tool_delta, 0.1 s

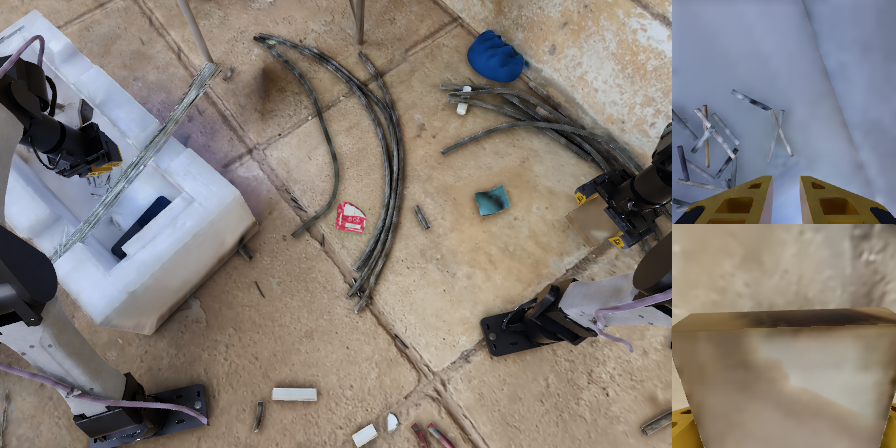R 474 740 270, 0 100 0, 49 0 -87, 74. L -444 680 368, 15 97 17, 91 -20 37, 12. Camera 796, -3 94 34, 100 3 0

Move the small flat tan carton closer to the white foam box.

R488497484500500490495 L500500500500500500499
